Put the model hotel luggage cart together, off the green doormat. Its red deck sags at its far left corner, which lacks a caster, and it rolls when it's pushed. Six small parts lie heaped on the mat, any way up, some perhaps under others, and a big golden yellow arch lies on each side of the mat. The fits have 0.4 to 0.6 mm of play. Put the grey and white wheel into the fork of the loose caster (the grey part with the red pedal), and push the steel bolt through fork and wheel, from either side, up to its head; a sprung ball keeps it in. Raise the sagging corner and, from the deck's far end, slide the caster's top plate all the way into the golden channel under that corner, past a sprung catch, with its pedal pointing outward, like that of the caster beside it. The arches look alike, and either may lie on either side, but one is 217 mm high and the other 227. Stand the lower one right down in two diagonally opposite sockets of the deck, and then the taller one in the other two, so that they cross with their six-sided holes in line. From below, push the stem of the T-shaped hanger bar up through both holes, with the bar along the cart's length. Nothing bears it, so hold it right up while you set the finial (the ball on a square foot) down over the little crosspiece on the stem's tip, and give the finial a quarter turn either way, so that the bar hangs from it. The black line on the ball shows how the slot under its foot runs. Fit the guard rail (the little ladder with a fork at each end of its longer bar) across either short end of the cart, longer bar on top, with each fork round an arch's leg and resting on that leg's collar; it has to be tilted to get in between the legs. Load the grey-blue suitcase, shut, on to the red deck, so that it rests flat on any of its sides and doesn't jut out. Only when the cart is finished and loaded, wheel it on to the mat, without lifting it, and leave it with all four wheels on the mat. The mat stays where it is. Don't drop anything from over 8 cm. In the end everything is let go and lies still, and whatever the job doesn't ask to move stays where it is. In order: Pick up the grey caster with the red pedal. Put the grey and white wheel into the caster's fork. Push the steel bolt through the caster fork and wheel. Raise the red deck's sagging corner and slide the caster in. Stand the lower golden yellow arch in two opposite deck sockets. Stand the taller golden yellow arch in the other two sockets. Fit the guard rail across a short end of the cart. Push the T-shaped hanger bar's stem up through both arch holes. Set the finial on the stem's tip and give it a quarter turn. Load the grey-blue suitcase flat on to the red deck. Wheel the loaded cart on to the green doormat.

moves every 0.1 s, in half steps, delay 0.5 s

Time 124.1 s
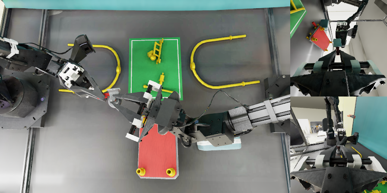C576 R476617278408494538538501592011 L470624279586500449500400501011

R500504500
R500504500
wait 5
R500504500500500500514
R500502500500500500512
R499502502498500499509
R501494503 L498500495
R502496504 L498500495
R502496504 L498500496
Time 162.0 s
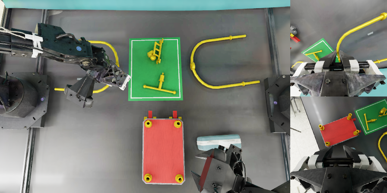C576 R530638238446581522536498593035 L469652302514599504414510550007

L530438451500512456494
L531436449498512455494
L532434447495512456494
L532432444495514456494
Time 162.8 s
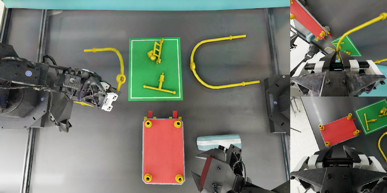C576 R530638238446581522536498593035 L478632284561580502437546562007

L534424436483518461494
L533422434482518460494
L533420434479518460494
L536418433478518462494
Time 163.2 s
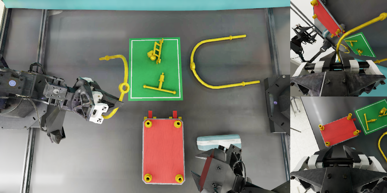C576 R530638238446581522536498593035 L483621274578562492456564563007

L538416432477518464494
L539412430474520465494
L538408429472522464494
L538410429473524466494
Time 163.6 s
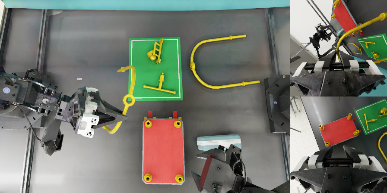C576 R530638238446581522536498593035 L486611264587545479475576560007

L544420431476522470494
L550434436480518475494
L541448452485512482494
L541464464490506490494
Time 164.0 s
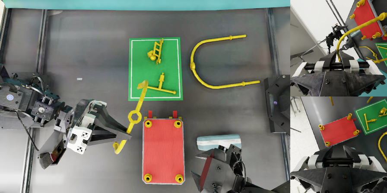C576 R530638238446581522536498593035 L492598251590521463500587549007

L543476474492502493494
L541482477494502494494
L536482481497502494494
L527478488497500494494
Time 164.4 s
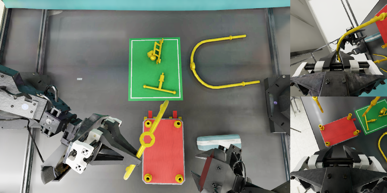C576 R530638238446581522536498593035 L498590240587506451516591539007

L518482492497500494494
L513488494495500493494
L512492495495500493494
L510494494497500494494
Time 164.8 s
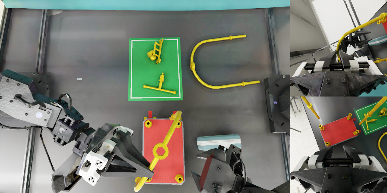C576 R529638238446581522536498593035 L503591237587505450516592537007

L507496495
L506494497
L505492498
L504490498
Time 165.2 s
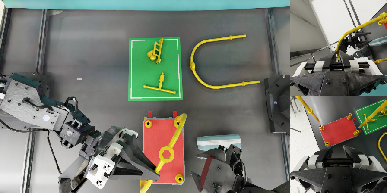C576 R529638238446581522536498593035 L505592236587504450517591537007

L504488498
L504490498
L504490500
L503490499
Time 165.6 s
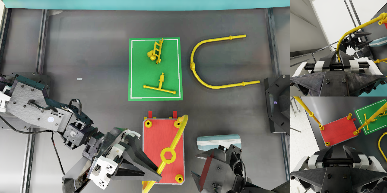C576 R529638238446581522536498593035 L506593235587503450518591537007

L503490499
L503492499
L503492499
L503492499
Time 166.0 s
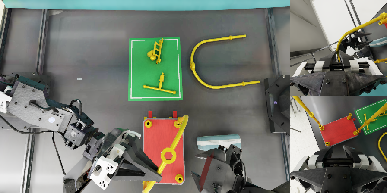C576 R529638238446581522536498593035 L506593235587503450518591536007

L502492501
hold
hold
hold
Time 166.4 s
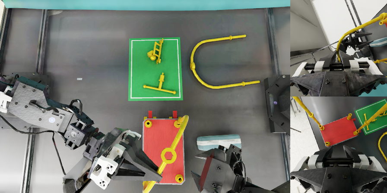C576 R529638238446581522536498593035 L506593235587502450519591536007

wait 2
L497500501
hold
L497504501
L497506501
L497506501
L497508501
L497508501
L497508501
L497508501
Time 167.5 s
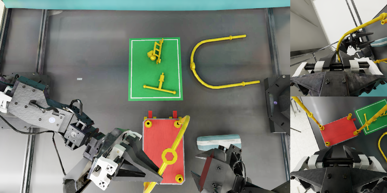C576 R529638238446581522536498593035 L506592235587501450520591536007

L497508501
L497508501
L497508501
L499506502
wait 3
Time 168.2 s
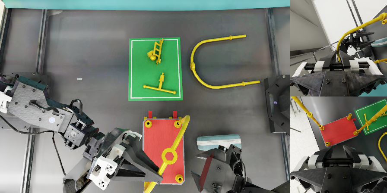C576 R529638238446581522536498593035 L506592235587501450520591536007

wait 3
L500504500
L500508500
L500510500
L500510500
L500510500
L500510500
L502510501
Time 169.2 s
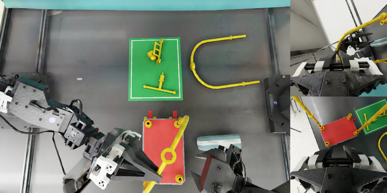C576 R529638238446581522536498593035 L506593235586501450519591536007

L502512501
L499510502
L499512502
L500506500
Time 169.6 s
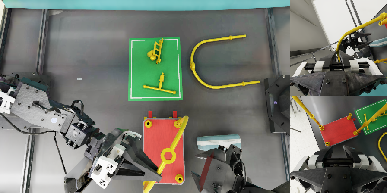C576 R529638238446581522536498593035 L506595235586501450519591536007

L502504501
hold
hold
hold
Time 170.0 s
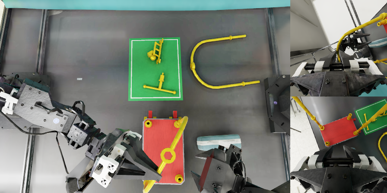C576 R529638238446581522536498593035 L506596235586501450520591536007

L500508500
L500514500
L500516500
L499514502
L499514502
L500516500
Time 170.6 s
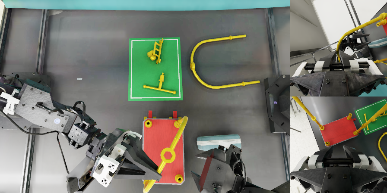C576 R529638238446581522536498593035 L506597235587501450519591536007

L500512500
L498506499
L499506502
hold
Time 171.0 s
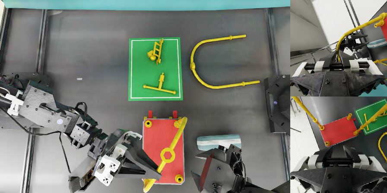C576 R529638238446581522536498593035 L506599235586501450519591536007

hold
L499504502
L498504499
hold
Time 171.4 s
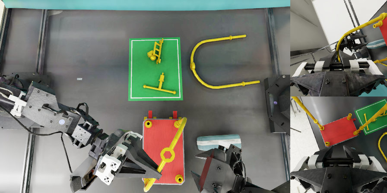C576 R529638238446581522536498593035 L506600235587501450520592535007

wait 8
L500502500500500500524
L500502500500500500524
L500500500499500502518
L502494501
L502492501
L501490498
L500490500
L500490500
L501492498
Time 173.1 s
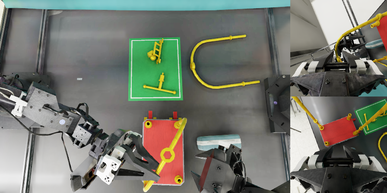C576 R529638238446581522536498593035 L506602235586503450519591537029

L501492498
L502492501
L502492501
L500494500
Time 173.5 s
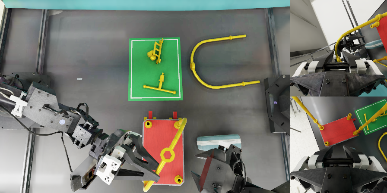C576 R529638238446581522536498593035 L506602235586503450518592536029

L501494498
L501494498
L500496500
hold
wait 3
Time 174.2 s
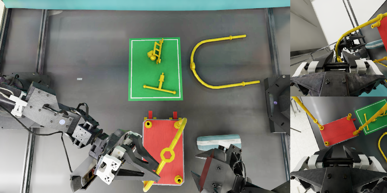C576 R529638238446581522536498593035 L506601235587502450519592535029

R512500527496506495500 L481500512
R524500555490514490500 L461498524
R530498577486518488500 L446502531
R532500585486520488500 L460512535493496508500
R533506583486520488500 L474522529487494518500
R531506580485520487500 L484528523485492522500
R530510581486520485500 L494528519486492524500
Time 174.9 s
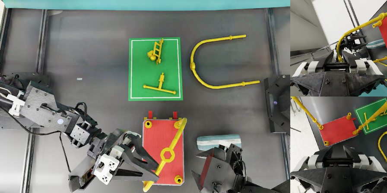C576 R531638240448583522537499593035 L504600236586501450520592535029

R527514582486520485500 L500532516484492528500
R526516579485520487500 L503532515484492528500
R525520578485522487500 L506528515483490525500
R522520579484522484500 L507526516483490525500
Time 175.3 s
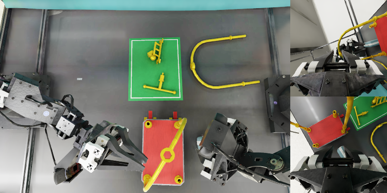C576 R536638255458588521549503587035 L498600240587503451513595529029

R520522578486520485500 L508522514483490522500
R517524576485522487500 L506518513483488522500
R515528575485522487500 L506518513483488522500
R513532574484520484500 L506518510483490522500
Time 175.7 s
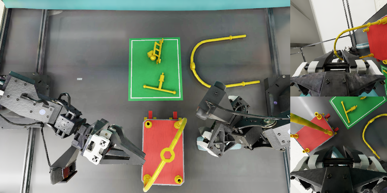C576 R539640270468593518559505581035 L498604243588511455497598519029

R510538575484520484500 L505518512483490522500
R506538575484522484500 L503518511483488522500
R499532571485522487500 L503518511484488521500
R496534569484522488500 L502516508484488521500
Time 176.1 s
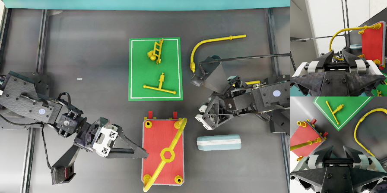C576 R541643284478597513569506573035 L499607245589519459482598507029

R493538569485520489500 L504516509481488521500
R491538568486520488500 L502516508481488521500
R492524542491514492500 L500518509480486523500
R495510518495506497500 L499520511478482527500
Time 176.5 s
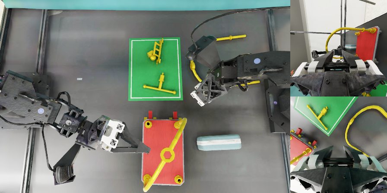C576 R543650298489599506577504564035 L499610247589527463469595495029

R496502500 L496522511474480529500
R495500497 L495522509473480531500
R497498498 L493520505474480529500
R495498497 L492520507477480528500
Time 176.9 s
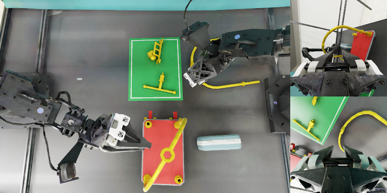C576 R542656309497600500584502554035 L499613249588534466458588480029

L491522504475480527500
L488520505474478529500
L486518504474476529500
L486518504475476527500
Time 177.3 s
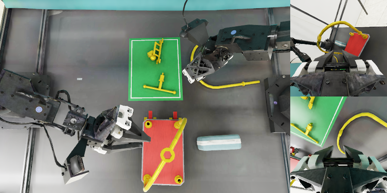C576 R542656310497600500584502554035 L498616251585544471448576462029

L485518503478476527500
L484518505481478526500
L482516504481478526500
L480516503480476528500
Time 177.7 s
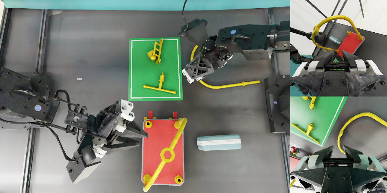C576 R542656309497600499584503554035 L496620253580554474442558443029

L478514502480476528500
L477516501480476528500
L479512500482476524500
L482510499485480522500
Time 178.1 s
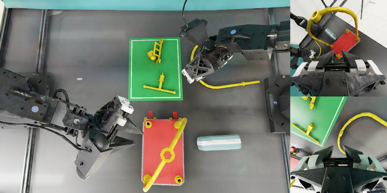C576 R542656309497600499584503554035 L493624254574564478445537425029

L485508498490484517500
L485508498491486516500
L485506498491486516500
L485506498489486515500
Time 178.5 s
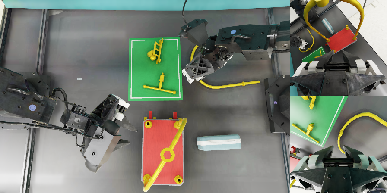C576 R542656309497600499584503554035 L489626255566572480455517412029

L489504499493490512500
L495502497499496506500
hold
hold
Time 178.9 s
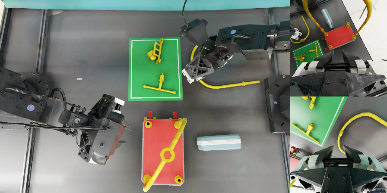C576 R542656309497600499584503554035 L485628256559578482467503406029

hold
hold
hold
L500504500
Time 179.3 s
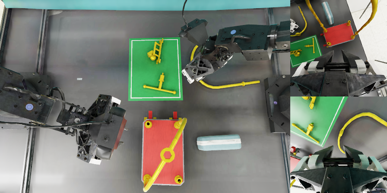C576 R542656309497600499584503554035 L484628255556581482472498404029

L500504500
hold
R500516500
R500528500
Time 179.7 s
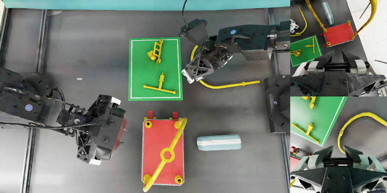C576 R542656309497600499584503554035 L484628255556581482472498404029

R501534498
R507528495
R510526494
R509524496
R509526496
R510524494
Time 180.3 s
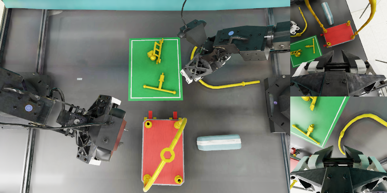C576 R540658310496600500584504554035 L484628255556581482471499404029

R510524494
R510524494
R512518495
R512512495
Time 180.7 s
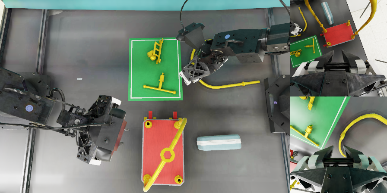C576 R540662310495600500584504554035 L484628255556581482471499404029

R512508495
R511508497
R511508497
R511506497
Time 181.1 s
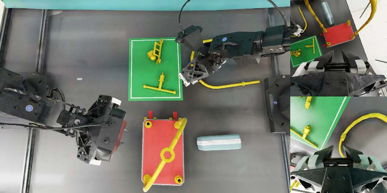C576 R540664310495600500584504554035 L484628255556581482471499404029

R509506496
R505504498
hold
hold
R502500501500500500464
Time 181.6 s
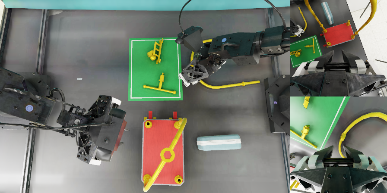C576 R540665309496600499584504554035 L484628255556581482471499404029

R502500501500500500464
R500500500500500500478
R500500500500500500494
R500500500500500500494
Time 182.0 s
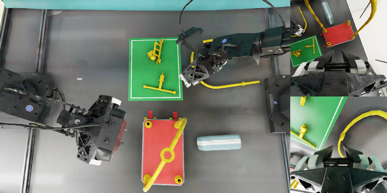C576 R541666309497600499584503554035 L484628255556581482471499404029

R500498500500500500494
hold
hold
hold
